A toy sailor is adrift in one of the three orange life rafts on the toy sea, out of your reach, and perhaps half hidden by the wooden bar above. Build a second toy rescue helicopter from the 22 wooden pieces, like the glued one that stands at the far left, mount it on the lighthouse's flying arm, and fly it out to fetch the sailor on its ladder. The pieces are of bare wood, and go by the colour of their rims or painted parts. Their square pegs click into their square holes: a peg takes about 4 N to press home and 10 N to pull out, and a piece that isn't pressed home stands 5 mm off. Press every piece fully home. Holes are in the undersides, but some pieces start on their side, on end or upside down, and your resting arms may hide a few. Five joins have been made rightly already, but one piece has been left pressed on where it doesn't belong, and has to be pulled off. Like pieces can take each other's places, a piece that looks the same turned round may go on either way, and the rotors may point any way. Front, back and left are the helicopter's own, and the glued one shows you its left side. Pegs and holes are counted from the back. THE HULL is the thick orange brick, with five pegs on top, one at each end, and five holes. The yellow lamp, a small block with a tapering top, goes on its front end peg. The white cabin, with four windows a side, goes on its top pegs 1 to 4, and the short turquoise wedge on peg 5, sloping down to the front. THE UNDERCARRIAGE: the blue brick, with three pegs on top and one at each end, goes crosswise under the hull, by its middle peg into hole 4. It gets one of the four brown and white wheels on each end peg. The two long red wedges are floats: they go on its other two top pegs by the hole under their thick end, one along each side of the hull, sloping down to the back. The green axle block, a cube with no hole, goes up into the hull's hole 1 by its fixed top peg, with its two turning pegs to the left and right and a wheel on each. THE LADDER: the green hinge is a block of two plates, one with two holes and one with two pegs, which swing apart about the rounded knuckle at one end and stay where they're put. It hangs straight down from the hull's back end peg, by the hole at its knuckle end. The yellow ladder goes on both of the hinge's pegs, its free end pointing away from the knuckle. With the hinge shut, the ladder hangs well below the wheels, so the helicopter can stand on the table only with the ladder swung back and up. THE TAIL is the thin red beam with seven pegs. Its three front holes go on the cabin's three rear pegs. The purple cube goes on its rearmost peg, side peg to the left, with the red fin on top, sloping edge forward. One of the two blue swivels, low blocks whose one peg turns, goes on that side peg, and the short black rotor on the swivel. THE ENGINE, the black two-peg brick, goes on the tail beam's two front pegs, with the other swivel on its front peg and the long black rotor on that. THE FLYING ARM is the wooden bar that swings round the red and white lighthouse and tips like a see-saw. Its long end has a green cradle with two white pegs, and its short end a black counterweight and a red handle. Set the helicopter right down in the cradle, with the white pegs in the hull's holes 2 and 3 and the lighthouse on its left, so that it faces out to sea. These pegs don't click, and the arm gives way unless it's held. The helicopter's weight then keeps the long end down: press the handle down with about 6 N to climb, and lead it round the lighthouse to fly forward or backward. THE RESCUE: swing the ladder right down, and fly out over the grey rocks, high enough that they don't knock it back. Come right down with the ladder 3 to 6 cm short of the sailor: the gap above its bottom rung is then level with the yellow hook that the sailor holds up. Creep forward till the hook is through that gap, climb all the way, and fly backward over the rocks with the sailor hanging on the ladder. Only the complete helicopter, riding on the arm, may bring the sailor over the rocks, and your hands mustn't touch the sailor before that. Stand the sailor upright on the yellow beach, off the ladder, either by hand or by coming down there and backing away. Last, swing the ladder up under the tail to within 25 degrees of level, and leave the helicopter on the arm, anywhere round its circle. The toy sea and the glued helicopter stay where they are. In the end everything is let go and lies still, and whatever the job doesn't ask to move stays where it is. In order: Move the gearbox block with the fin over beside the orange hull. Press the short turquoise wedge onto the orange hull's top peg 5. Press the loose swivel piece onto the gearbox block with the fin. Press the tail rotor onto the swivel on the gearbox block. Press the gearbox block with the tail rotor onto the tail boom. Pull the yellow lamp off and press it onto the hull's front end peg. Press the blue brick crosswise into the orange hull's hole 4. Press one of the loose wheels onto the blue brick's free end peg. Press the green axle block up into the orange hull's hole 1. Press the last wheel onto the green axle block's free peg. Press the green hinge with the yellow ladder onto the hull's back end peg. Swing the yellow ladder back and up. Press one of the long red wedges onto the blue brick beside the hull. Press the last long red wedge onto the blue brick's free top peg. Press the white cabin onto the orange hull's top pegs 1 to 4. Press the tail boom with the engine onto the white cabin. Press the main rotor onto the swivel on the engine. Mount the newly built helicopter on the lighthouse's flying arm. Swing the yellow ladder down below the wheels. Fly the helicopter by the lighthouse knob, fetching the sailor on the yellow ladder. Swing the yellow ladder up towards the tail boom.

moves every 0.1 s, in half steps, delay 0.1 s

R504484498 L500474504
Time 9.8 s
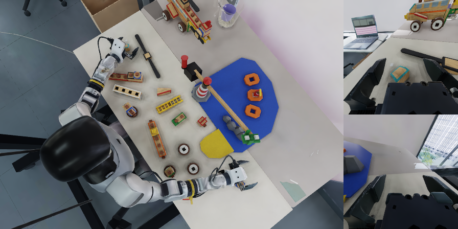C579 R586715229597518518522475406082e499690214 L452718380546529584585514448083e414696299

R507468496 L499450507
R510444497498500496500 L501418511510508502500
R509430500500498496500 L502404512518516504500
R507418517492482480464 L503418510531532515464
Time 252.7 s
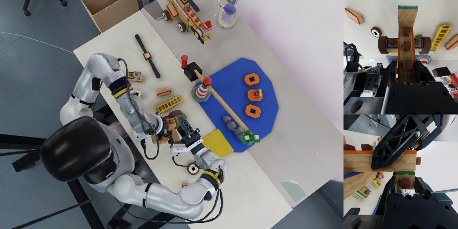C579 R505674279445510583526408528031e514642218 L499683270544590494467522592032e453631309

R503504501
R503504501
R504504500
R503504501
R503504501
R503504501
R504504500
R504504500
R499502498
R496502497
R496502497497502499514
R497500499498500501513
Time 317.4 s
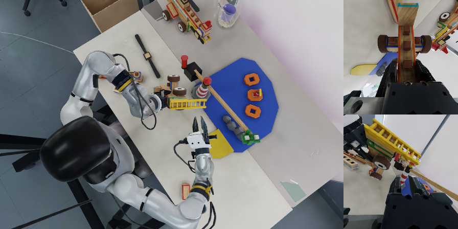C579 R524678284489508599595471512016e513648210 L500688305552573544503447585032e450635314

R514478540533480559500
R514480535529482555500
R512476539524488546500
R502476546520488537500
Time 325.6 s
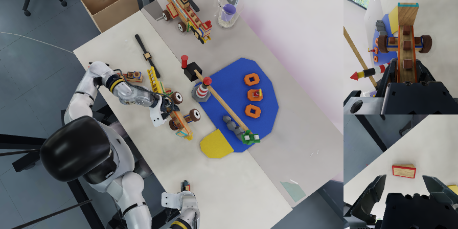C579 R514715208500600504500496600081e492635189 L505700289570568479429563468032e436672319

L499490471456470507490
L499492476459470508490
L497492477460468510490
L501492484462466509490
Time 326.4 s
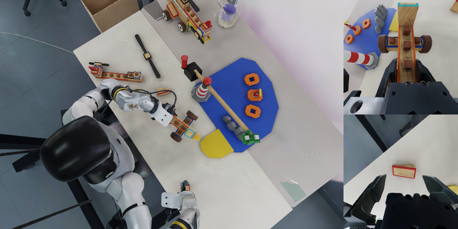C579 R514715208500600504500496600081e492635189 L504703282567570475446523419032e442685309

L512492510474466507490
L508492503486480503490
L502490490491494500490e505490509
L501488484
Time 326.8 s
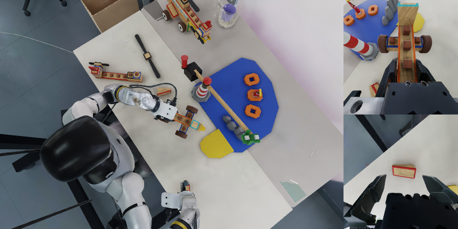C579 R514715208500600504500496600081e492635189 L505703284568571479460511409032e444687307

L502490490
L503490494501502493490
L503488494501502493490
L503490494502502495490
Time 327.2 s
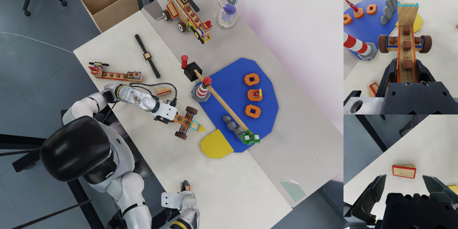C579 R514715208500600504500496600081e492635189 L505703284568570479460511409032e444686307

L503492494
L503494496
L504496498
L502498499
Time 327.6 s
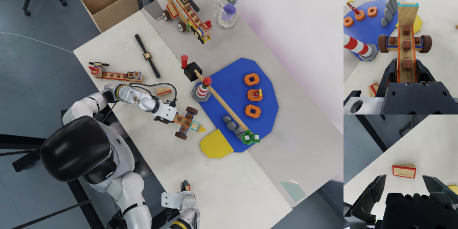C579 R514715208500600504500496600081e492635189 L505702284568570479460512409032e444686307

L502498499
hold
hold
hold
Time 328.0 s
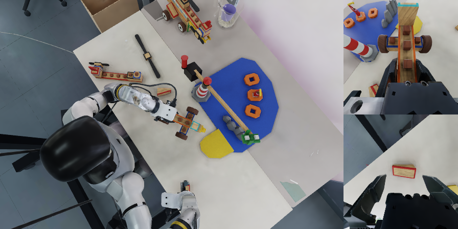C579 R514715208500600504500496600081e492635189 L506702283569569479460512409032e444686307

L501502502493492504490
L502504504486484507490
L501504502481484510490
L498504501481486512490
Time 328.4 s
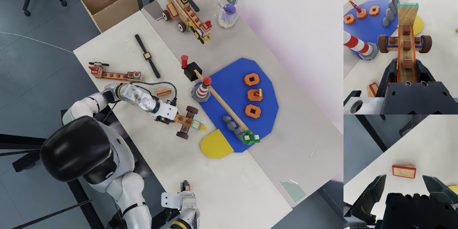C579 R514715208500600504500496600081e492635189 L506702284569570480466506406032e445686307

L497502499488492507490
L498502496493496504490
L499500498
L500500500
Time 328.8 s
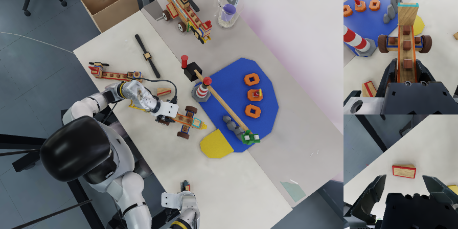C579 R514715208500600504500496600081e492635189 L506702284568571479469501405032e445686307

hold
hold
hold
hold
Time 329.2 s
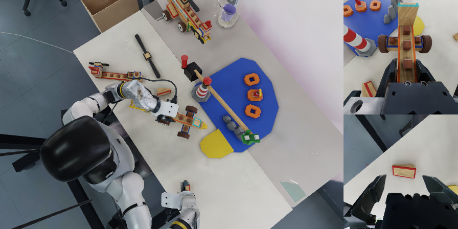C579 R514715208500600504500496600081e493636189 L506702284568571479469501405032e445686307

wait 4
R502516499 L499512498
R502530499 L501524497
R504542498500498500500 L503530494
R507544496 L506528495503498496490
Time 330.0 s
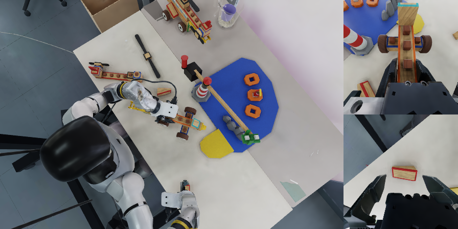C579 R514719208499600503500497600081e494638189 L505706283566572478470499405032e443686308

R507540496 L505528493e482496514
R505536497 L504528495e483494516
R504522498 L503526496
R502510499 L505520488
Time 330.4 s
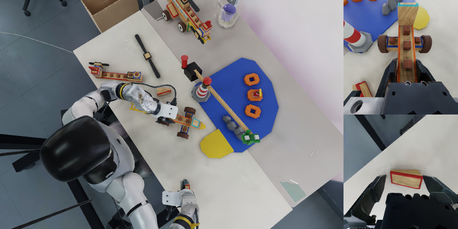C579 R514725208499600503499497600081e497641190 L506711282567571479470500405032e440686309

L505516497
L505514504
L502510504
L502506504
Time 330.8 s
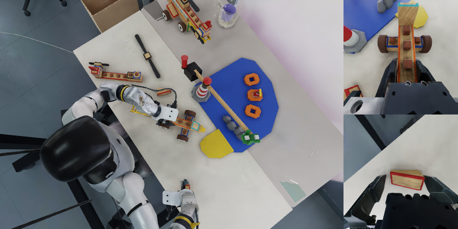C579 R514725207500600503499497600081e498641190 L506714282567571478470499405032e439687309

L502504504
L500504504
L500504504503498501514
L499504503503498501513
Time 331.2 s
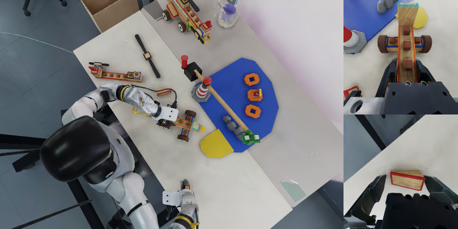C579 R514725207500600503499497600081e498641190 L506714282568570478470499405032e439687309

L499504503503498501511
L498506505
L497504504
L496504502
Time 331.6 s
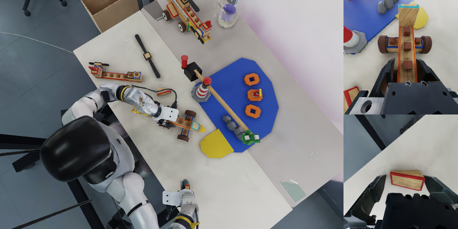C579 R514725208500600503499497600081e498641190 L507714282568570479471500404043e439687309

L498504501
hold
L496496502
L492490502
L482480505
